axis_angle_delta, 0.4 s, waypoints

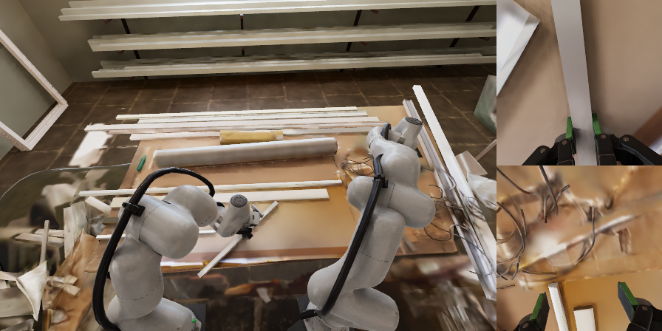R 581 -717 207, 0 1 -100, -100 4 0, 88. L 375 23 17, 0 0 -100, -75 -66 0, 24. Camera -111 -1 1145, 65 -3 -76, -7 -100 -2

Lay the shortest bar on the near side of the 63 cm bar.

right position: 0.0 0.0 0.0; rotation: -0.43 -0.88 0.21 0.5
left position: -0.1 1.6 4.6; rotation: 0.04 -0.30 0.95 0.2; gripper: 0.0
